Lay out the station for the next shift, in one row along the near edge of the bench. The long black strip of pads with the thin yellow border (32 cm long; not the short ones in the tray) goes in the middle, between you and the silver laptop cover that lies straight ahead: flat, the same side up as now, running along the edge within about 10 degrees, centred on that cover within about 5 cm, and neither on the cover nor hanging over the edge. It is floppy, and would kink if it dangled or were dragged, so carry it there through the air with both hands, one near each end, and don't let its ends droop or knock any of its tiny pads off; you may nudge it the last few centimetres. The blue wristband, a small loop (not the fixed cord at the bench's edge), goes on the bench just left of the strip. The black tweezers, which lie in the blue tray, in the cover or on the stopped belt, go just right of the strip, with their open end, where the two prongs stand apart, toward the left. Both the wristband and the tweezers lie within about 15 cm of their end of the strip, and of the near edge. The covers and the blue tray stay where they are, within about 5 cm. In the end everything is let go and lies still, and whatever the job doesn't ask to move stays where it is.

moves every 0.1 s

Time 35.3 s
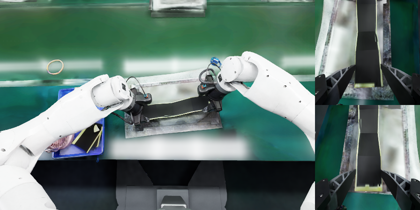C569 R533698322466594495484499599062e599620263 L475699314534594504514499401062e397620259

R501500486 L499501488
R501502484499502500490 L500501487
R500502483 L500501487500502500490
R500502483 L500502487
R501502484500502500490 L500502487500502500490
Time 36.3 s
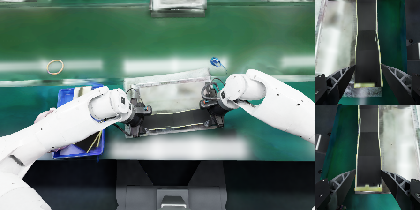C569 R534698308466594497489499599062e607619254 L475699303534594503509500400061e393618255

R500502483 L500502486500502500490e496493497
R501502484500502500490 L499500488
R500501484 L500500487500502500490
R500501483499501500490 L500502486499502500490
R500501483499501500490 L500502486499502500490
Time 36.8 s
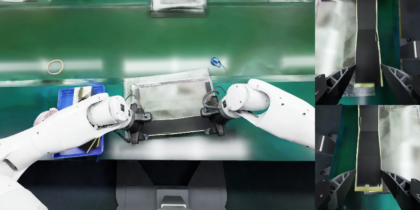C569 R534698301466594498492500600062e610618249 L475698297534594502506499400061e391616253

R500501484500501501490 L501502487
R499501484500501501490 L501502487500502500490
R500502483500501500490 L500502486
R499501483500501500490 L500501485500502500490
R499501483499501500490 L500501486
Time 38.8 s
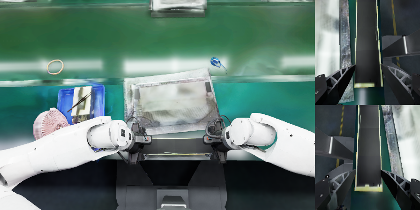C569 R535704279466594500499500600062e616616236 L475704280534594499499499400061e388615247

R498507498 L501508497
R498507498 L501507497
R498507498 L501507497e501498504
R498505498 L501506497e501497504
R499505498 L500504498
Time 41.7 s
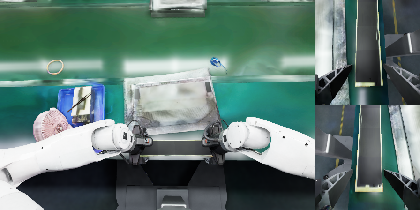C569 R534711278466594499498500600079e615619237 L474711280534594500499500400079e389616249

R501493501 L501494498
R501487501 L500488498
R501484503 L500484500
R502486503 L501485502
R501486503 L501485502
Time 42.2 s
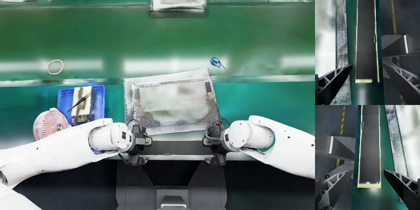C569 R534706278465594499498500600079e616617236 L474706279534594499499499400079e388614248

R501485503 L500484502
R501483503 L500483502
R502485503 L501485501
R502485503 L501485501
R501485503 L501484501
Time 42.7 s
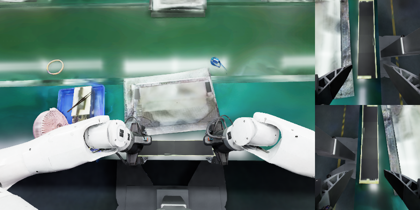C569 R534698278465594499498500600079e617614235 L474699279534594499499499400079e387612247

R501484503 L500483502
R501485503 L500485502
R502491503 L500491502
R501497503 L501496501e500494502
R501499502 Le500495502
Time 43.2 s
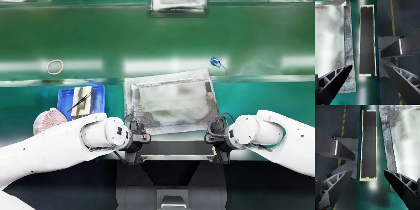C569 R534694278466594500498500600079e617612235 L474695279534594499499500400079e386610246

hold
hold
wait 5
R500500503e500501501
R501502511501502500500e499502503
R502504522502504501500e497505507
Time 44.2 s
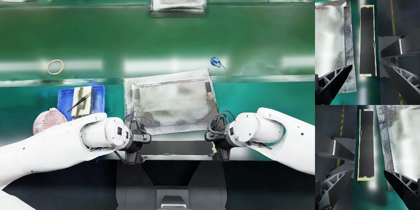C569 R535694281466594501501499600079e617613236 L475694279534594499499500400079e386609246

R502505533502506501500e495507511
R502505543503507502500e493509515
R502505553505508503500e491511517
R504504560505509503500e489512519
R504503564505511503500e487513522
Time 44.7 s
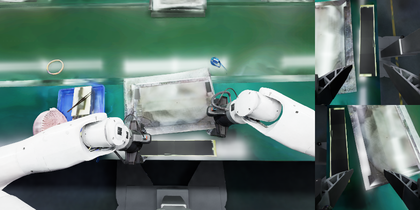C569 R538697306464592513516493598079e613618243 L475694279534594499499500400079e386609246

R504501568506512504500e485513524
R504500570506512505500e483513524
R505499571505513506500e480513525
R505498569505514506500e479512525
R506497567505514506500e478511525
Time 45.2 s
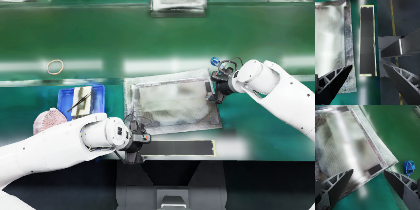C569 R543697342461587530541487590079e604623255 L475694279534594499499500400079e386609246

R506497563505514507500e476510524
R507497558504515507500e476509523
R507499552503514507500e475508522
R506499547503513507500e475507520
R505501540502512506500e476506518
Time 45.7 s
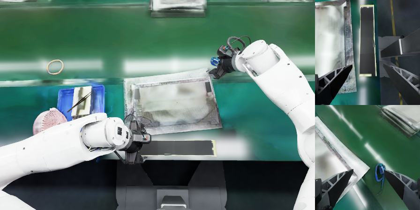C569 R549696369462580546564488575079e593627265 L475694279534594499499500400079e386609246

R504502533502511506500e477504516
R503503527501510505500e480503514
R503504521500508504500e482502512
R501502517501506503500e485502509
R500502512501505502500e489501506
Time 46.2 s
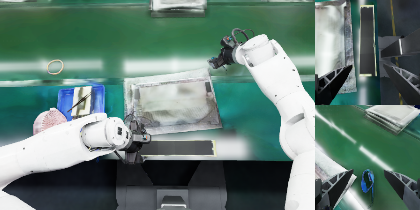C569 R553698380464577553576492564079e584628271 L475694279534594499499500400079e386609246

R499502507500503502500e493501504
R498501503e496500502
R497500501
R498499500
R498500500
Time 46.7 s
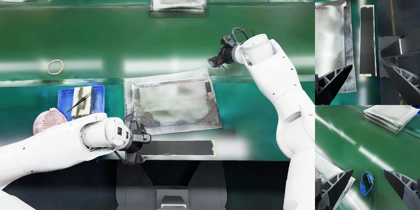C569 R552698381464577553578493563079e583629272 L475694279534594499499500400079e386609247

hold
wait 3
L501500499499501500500e501499502
L504501498496502500500e504497509
L506502498493502501500e508494518
L506502499492503502500e513489526
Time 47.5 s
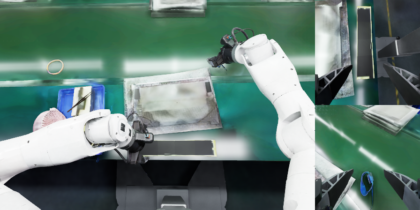C569 R552698381464577553578493563079e583629272 L477695278534594491496492400079e389607252

L503501500490504504500e517482532
L496500505490503507500e521473536
L488497513491502511500e526464536
L477493521492500514500e529455533
L469486531495497516500e531447526
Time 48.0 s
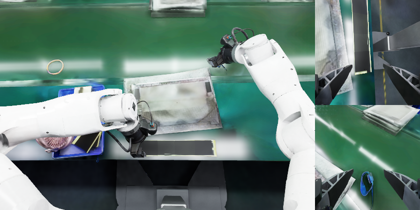C569 R552698381464577553578493563079e583629272 L473693281518594472496473404079e401591268

L461480540498493517500e532442517
L457472546502490517500e532441508
L455466550505488517500e531443500
L459461548506488514500e529449494
L464461542507488511500e524457491
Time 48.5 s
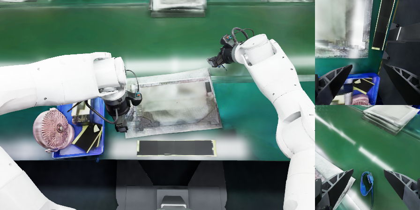C569 R552698381464577553578493563079e583629272 L453678301498597476521477405079e416565271

L471467533507490508500e518468490
L482478520504494505500e511481493
L492490509502498502500e505493498
L498498503
hold
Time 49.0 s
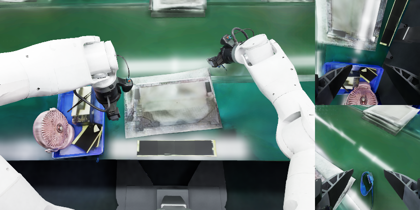C569 R552698381464577553578493563079e583629272 L447671308494598481529484406079e420557269

hold
hold
L492503505500497500500e501501501
L471510517501489500500e499505503
L443517530504480501500e496509505
L418519538507474503500e494512505
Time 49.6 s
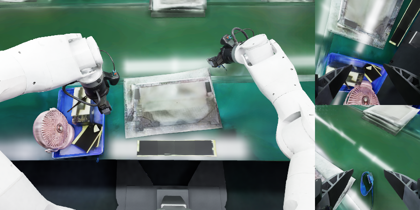C569 R552698381464577553578493563079e583629272 L433675317498599484546487412079e419559270

L404514537509475505500e493513505
L410507530509480506500e494512504
L437502518506487506500e496508503
L472501507502494503500e498504502
L494501501
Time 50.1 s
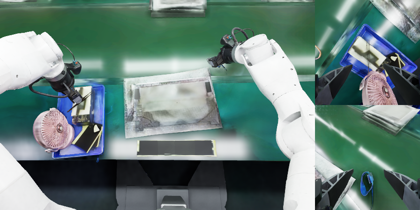C569 R552698381464577553578493563079e583629271 L403678327494600494567500425079e418564272

hold
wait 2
R502503498500499500494 L500506499500500500494
R503506496500499500494 L501512499500500500494
R505508494500499499488 L502514499500500500488
R506507495500499499488 L502512500500500500488
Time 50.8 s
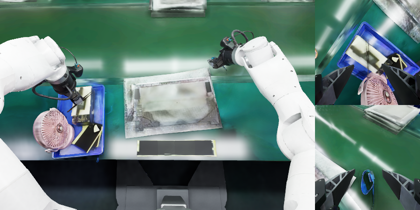C569 R553700380463576553576493564067e583629271 L403682327493600493567499426067e417566273

R505504497500500500488 L501508501500500500488
R504505498500500500494 L501507501501500500488
R503507499 L501508501501500500488
R502508499 L502509499500500499488
R500508498 L501509500500500499488
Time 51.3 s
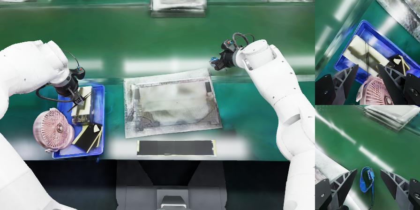C569 R554703379463576553576492564059e583630270 L403686326494600494567500426046e417568274

R500507499 L500507501500500500488
R501507499 L501506501500500500488
R500505499 L501505501500500500491
R500504499 L501504502
R501504499 L501504502
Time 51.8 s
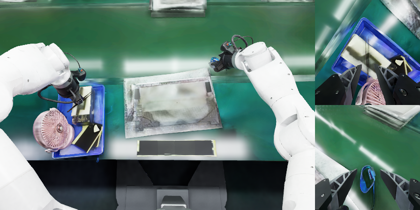C569 R554705379463576553576492564059e582631271 L403689326494600493567499426031e417570275

R501504499 L501504502
R500504499 L501504501
R500503500 L502504501
R500503500 L502503501
R500503500 L501503501
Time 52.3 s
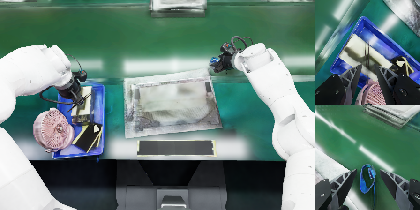C569 R554707379463576553576492564059e581631271 L403691326494600493567499426031e417571275

R500502500 L501502502
R500502500 L501503502
R500502500 L501503502
R500502499 L501503501
R500502499 L501502501
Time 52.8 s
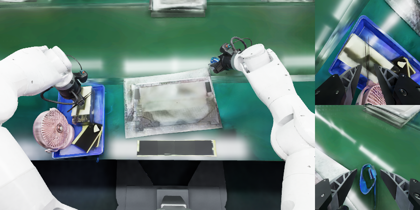C569 R554708379463576553576492564059e580632271 L403693326494600493567499426031e417572276

R501502500 L501502501
R501503500 L501503502
R500502500 L501503502
R500501500 L501502501
hold
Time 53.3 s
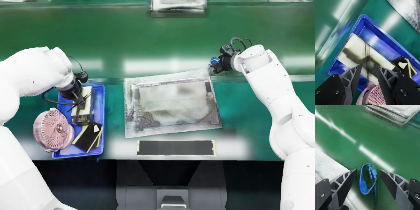C569 R554709379463576553576492564059e580632271 L403694326494600493567499426031e417573276

hold
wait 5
R500500500500500500494 L500500500500500500494
R500500501500500500494 L500500500500500500494
R500500500500500500488 L500500500500500500488
R500499500500500500488 L500500500500500500488
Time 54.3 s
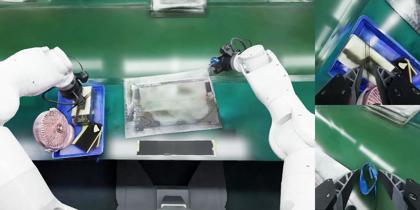C569 R553709379463576553576492565047e579632271 L403694327494600494567500426019e417573276

R501499500500501500488 L500500500500500500488
R502500501500501500488 L500500500500500500491
R500501500500500500488 L500500500500500500493
R499501499500500500488 L500500500500500500495
R499494499500500500488 L500494500500500500495
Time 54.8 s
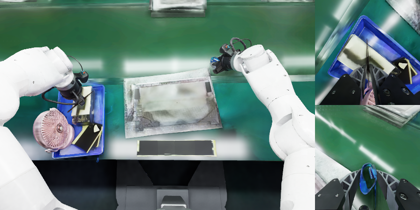C569 R553708379463576553576492564035e580632271 L404693327494600494567499426006e417573276

R501489499500500500494 L500488500500500500495
R503486501500500500494 L499484500500500500495
R503488502500501500494 L498487500500500500504
R501486502500500500504 L498487500
R501484501 L498486499
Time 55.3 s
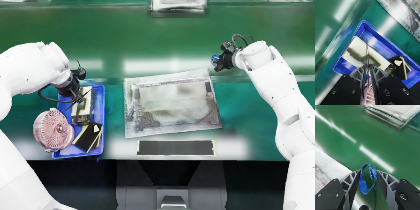C569 R554703378463577552576493565035e583630270 L404687327495600494567499426006e417569274

R501483502 L498484500
R501486502 L499487500
R501492502 L499490500
R501496501 L499493499
R501498501 L498494500
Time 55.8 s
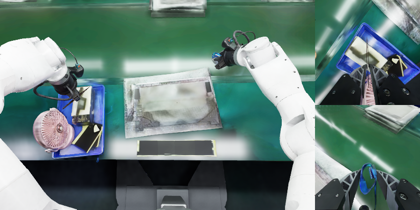C569 R554699379463577552576493565035e585629270 L404683327495600494567499426006e417566273

L498495500
L498495500
R500498501 L499495500
L499495500
L499496499
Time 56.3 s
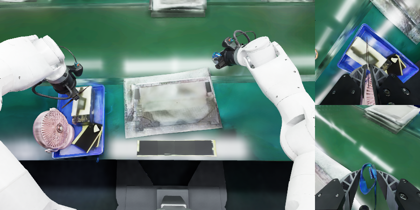C569 R554699379463577552576493565035e585629270 L404681327495600494567499426006e417565272

L498496499
L498496500
L499496500
L499496500
L498495500
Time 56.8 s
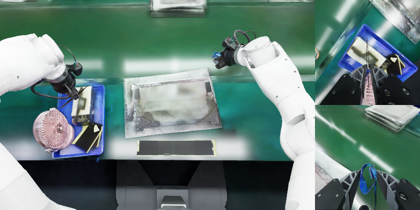C569 R554699379463577552576493565035e585629270 L404680327495600494567499426006e417564272

L498496499
L499496500
L499496500
L499497500
L498498500
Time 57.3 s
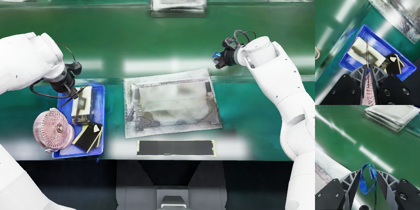C569 R554699379463577552576493565035e585629270 L404678327495600494567499426006e417563271

L498498499
L498498499
L499499500
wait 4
R496500500e500501499
R485499502502499501500e498502500
R469498503504498501500e495503502
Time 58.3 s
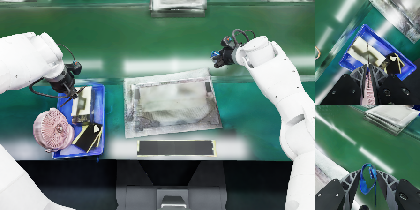C569 R551698380462575554576492564035e584629270 L404678327494600494567499426006e417563271

R451498502504496501500e491503504
R436497500505495502500e487504506
R424494497506495503500e484504507
R414492491506494504500e482504507
R406491483505493504500e480504508
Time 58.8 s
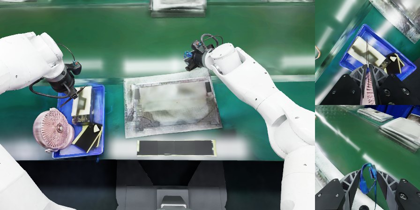C569 R517695378455568558572489568035e578631273 L404678327494600494567499426006e417563271

R401491473504493505500e478504508
R398492462503493505500e477503508
R401494451502493505500e475503508
R405495441501493504500e475503507
R413498432499493503500e474502506
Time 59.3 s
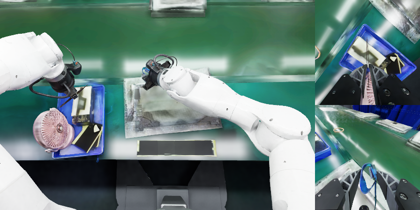C569 R470693356445563556566492574035e567632276 L404678327494600494567499426006e417563271

R421500424497493502500e473502506
R433502420497494500500e474501505
R445504417496494498500e475501504
R456506417496493497500e476501503
R468507421496493495500e478500502
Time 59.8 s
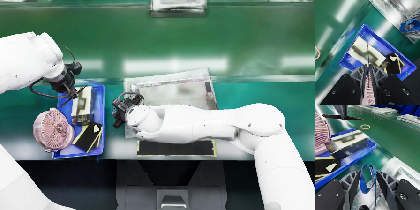C569 R444696316443568546560495580035e555633278 L404678327494600494567499426006e417563271

R478507425496494494500e479500502
R486506433497494494500e482499501
R492506443498494495500e485499501
R497504455499495496500e488499500
R499503467500497496500e491499500
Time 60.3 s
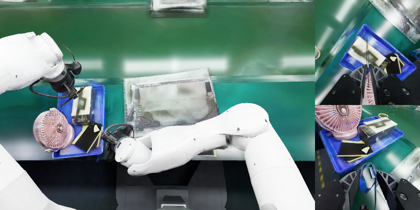C569 R440700288447576539552493585035e548633278 L403678327494600494567499426006e417563271

R499501481e493500500
R498500491e497500500
R500500498
hold
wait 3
R500504500
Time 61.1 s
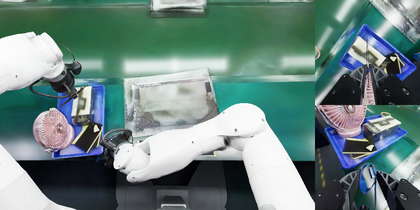C569 R440700284448576538552492585035e547633278 L403678327494600494567499426006e417563271

R500507500
R499508499
R499507498
R499507498
R499506498
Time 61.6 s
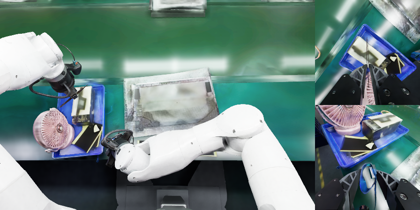C569 R440703285448576539552492585035e546633278 L403678327494600494567499426006e417563271

R499505498
R499505498
R499505498
R499505498
R499504498
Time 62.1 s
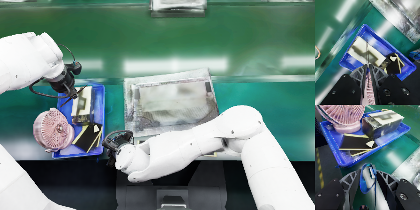C569 R440705285448576539552492585035e546634277 L403678327494600494567499426006e417563271

R499504498
R499503498
R499503498
R499504499
R499504499
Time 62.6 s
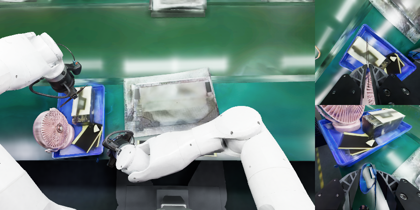C569 R440706285448576539552492585035e546635277 L403678327494600494567499426006e417563271

R499504498
R499503498
R499504498
R499504498
R499504498
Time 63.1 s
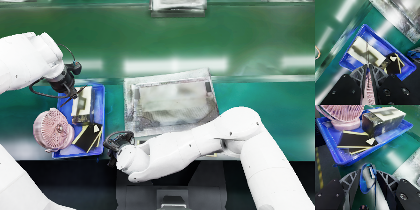C569 R440708285448576539552492585035e546635277 L403678327494600494567499426006e417563271

R499502498
R500501498
R499501498
hold
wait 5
R500500500500500500522
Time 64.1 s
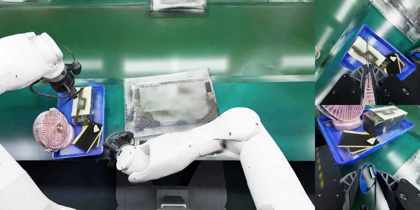C569 R440708284448576538552492585038e545635277 L403678327494600494567499426006e417563271

R500500500500500500522
R500500500500500500514
hold
R500494500
R500488500
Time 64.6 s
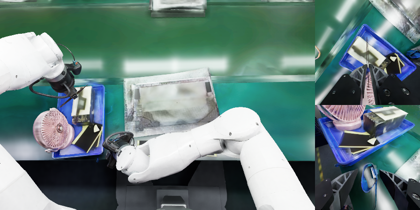C569 R439707284448576538551493585056e545635277 L403678327494600494567499426006e417563271

R501484502
R502485503
R502485503
R501485503
R501484503
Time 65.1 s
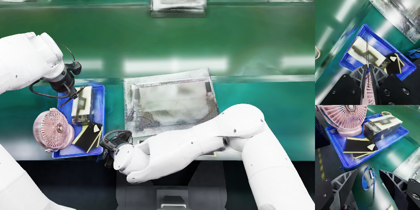C569 R439700284448576538551493585056e546633278 L403678327494600494567499426006e417563271

R501485503
R501491503
R501497502
R502499502
R502499502
R502499502
